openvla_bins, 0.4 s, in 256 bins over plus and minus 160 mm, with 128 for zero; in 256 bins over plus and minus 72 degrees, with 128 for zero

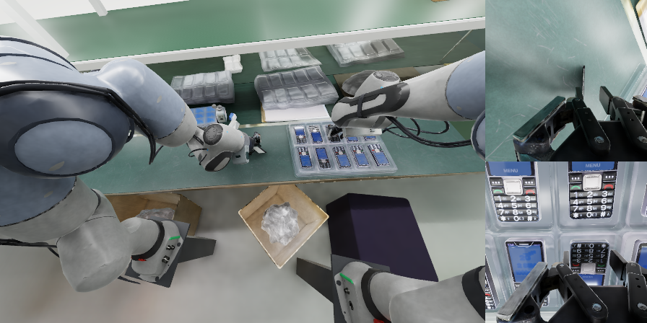R 477 -123 785, 9 43 90, -100 5 7, 58. L 72 -69 768, 48 4 88, 55 -79 -26, 30. Camera 714, -8 -47 -88

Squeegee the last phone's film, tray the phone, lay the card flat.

128 128 128 128 128 128 159 128 128 128 128 128 128 192
